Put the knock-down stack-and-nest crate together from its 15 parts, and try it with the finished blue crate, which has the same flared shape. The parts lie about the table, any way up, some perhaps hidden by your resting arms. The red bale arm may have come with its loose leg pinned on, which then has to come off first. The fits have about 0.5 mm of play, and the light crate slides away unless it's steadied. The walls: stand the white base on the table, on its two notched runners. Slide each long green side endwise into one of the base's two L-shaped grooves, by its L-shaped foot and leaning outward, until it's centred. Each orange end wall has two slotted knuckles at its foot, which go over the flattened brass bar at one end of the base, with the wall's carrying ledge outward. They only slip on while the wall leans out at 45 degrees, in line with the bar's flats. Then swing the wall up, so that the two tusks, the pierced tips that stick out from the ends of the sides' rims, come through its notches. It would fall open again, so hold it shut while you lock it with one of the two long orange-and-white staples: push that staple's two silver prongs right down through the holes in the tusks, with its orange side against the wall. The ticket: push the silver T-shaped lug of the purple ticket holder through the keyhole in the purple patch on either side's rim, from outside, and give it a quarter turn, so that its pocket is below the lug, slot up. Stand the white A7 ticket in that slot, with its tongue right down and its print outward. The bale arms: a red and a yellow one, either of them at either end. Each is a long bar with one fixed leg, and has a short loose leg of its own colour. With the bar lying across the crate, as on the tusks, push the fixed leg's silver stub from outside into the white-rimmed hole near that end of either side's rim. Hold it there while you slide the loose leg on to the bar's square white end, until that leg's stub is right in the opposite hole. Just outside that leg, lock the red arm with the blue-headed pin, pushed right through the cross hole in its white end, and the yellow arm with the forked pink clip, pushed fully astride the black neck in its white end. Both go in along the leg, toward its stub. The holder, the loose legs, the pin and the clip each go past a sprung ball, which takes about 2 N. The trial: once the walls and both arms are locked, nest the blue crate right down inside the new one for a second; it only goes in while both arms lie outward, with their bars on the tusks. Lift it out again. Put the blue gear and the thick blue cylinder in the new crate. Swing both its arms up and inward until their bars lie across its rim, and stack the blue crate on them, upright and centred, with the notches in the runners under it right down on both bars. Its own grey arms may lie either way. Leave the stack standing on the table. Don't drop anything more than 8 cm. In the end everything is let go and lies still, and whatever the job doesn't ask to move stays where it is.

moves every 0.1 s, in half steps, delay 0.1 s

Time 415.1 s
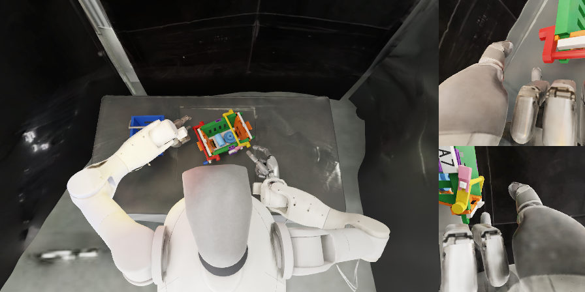C571 R535763338422508563449432446049e619722252 L469774375570535561486592464048e399706288

Re497508490 L533502488e509494513
Re497510490 L522502493e507488512
L512498499
L504500498
hold
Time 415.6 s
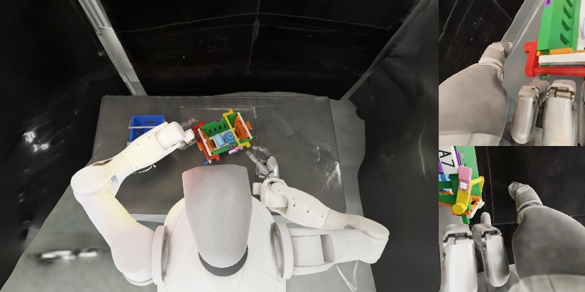C571 R535763338422508563450432446049e619723251 L474774373571535561486592463048e401706290

hold
hold
hold
hold
L498488500502498500500
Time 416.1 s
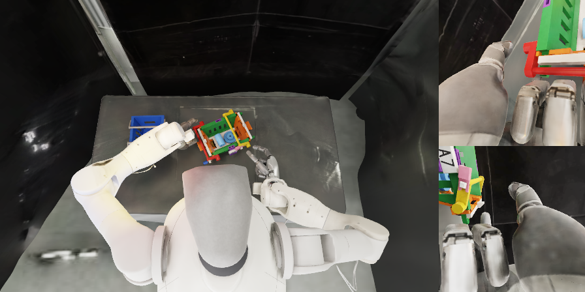C571 R535763338422508563449432446049e619723250 L474774373571535561486592463048e401705290

L494478498
L496476500502496500500
L500474502502494500500
L504474500502496502500e498478506
L506476502502496502500e501474510
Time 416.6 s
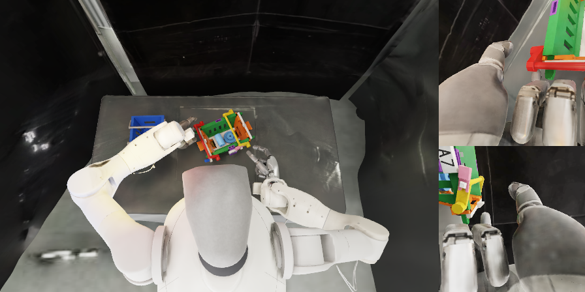C571 R535763338422508563449432446049e619723250 L474768373568535565486592464048e400704289

L510474507504496502500
L514478505502496502500
L518480507502496502500
L520482507e513482517
L518488505502498500500e513476519
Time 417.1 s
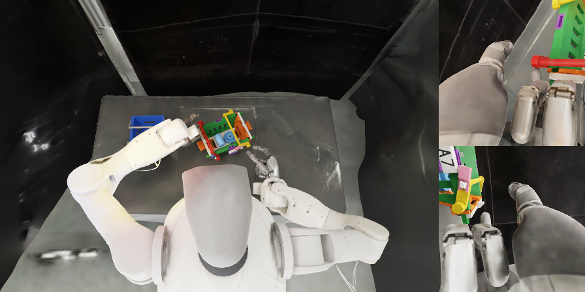C571 R535763338422508563449432446049e619723250 L477763374565535568486593465048e401702291

L513488509
L514494505502498502500
L510494505
L510498503e511476515
L510498505502498500500e511470517
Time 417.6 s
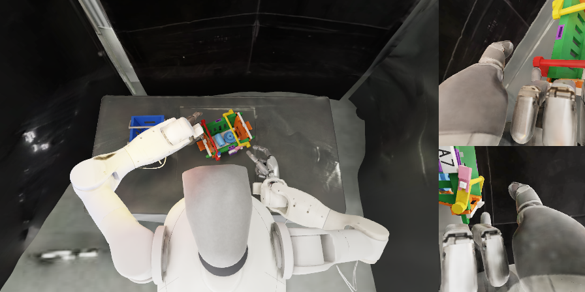C571 R535763338422508563449432446049e619723250 L480762375563535569486593466048e404699295

L508492508
L508498504
L508498504500498500500
L508498502e513472515
L504500500e513464515
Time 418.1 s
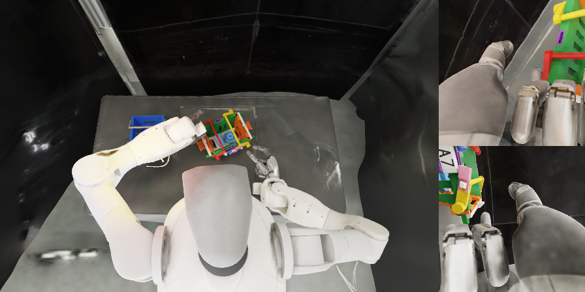C571 R535763338422508563449432446049e619723250 L482761376562534570486593467048e406696297

L504494506
L506500504502498502500
L508500504
L508502502e517472513
L506502502e519464515
